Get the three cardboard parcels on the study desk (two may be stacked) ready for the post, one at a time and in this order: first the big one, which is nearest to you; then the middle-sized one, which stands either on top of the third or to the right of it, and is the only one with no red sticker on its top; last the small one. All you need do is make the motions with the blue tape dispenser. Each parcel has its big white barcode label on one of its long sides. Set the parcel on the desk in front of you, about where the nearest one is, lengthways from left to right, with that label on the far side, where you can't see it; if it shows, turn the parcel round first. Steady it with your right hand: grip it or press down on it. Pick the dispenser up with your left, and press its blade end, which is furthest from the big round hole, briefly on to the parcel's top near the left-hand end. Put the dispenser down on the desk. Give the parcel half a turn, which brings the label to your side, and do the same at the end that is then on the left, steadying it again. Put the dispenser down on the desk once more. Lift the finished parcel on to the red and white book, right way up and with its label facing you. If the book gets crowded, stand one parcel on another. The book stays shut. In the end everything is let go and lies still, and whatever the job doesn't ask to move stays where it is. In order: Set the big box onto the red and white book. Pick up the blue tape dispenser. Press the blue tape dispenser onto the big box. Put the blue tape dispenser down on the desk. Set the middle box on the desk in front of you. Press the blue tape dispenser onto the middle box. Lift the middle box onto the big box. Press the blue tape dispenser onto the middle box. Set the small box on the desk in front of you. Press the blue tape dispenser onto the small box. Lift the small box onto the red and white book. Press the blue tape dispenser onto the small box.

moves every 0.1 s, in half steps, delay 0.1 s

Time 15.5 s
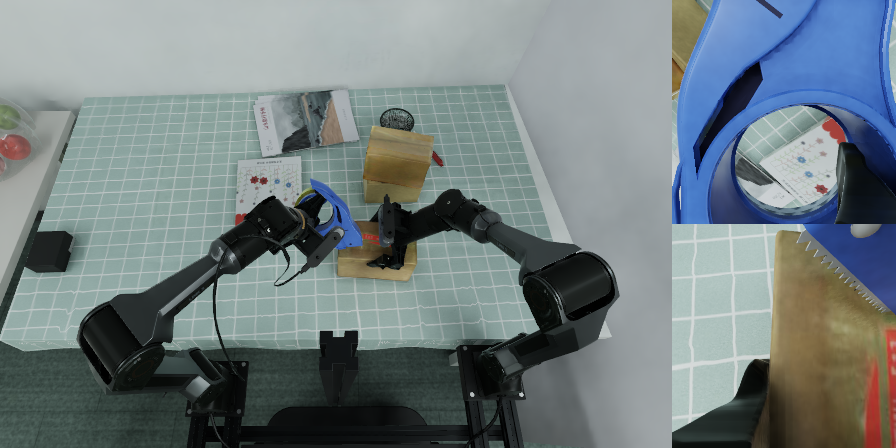C563 R520707338437578500499500600092 L489685339510588546433540437019

R498496500 L496508496
L496508494
L496506494
L496506494
L496506496
L496506496
L494506496
L496506496
L496504498
L496502498
L496502498
L498502498
L498502498
L498502498
L496504498
L498502498
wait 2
L498502498
L496484498
L494468498
L476446497
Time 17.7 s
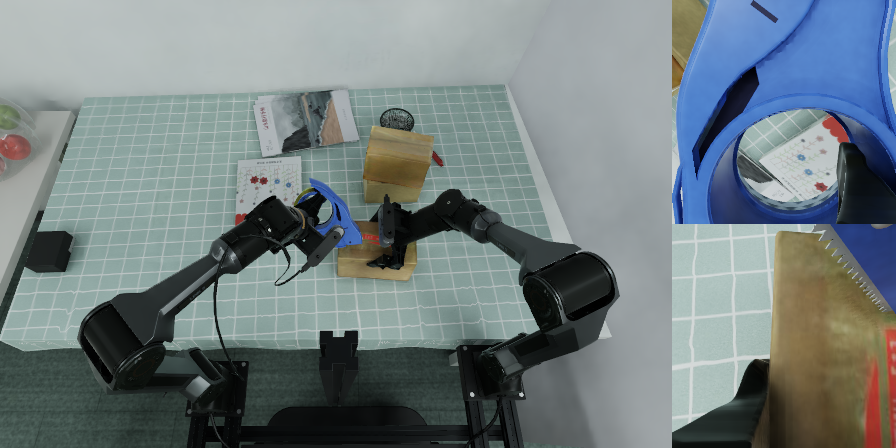C563 R520707337437578499497499600092 L488684339508589545433538437019

R502500504 L464422500498498498490
R506502510500506500514 L439444483491486486490
R507504512498508500509 L420468464483472473490
R508508510498508498506 L433500441474456459490
